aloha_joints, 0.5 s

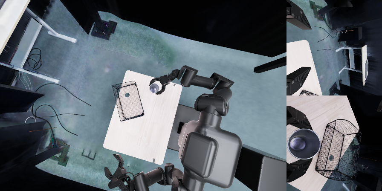R joints 41 -29 -32 -142 -6 43 62, 311 -291 166, 45 53 -72, 76 -65 -2, 84. L joints 0 10 21 -133 -26 66 -61, 489 334 228, 80 -23 -56, -27 -96 0, 108. Camera 348 -124 1154, 3 -9 -100, -96 -28 0
[-0.007, 0.168, 0.375, -2.320, -0.451, 1.156, -1.056, 1.00, 0.724, -0.509, -0.561, -2.473, -0.108, 0.746, 1.082, 0.78]

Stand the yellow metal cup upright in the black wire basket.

[-0.007, 0.168, 0.375, -2.320, -0.451, 1.156, -1.056, 1.00, 0.289, -0.676, -0.378, -2.478, -0.208, 1.090, 1.045, 0.67]
